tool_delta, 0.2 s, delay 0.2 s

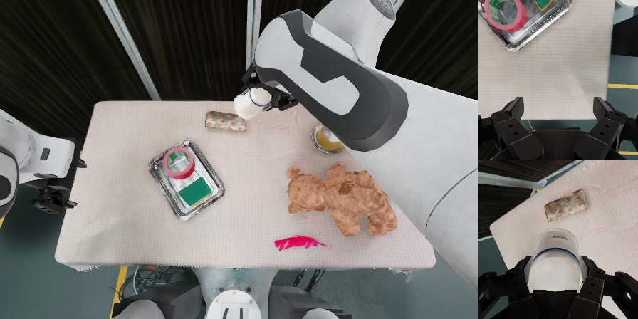R 39 539 374, -46 88 12, 79 47 -38, 58. L -380 573 164, -1 100 0, -2 0 -100, 85. Camera 846, -1 93 36, 100 1 0

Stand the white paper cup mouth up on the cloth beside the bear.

R431473465541487475499 L507497494500509500500
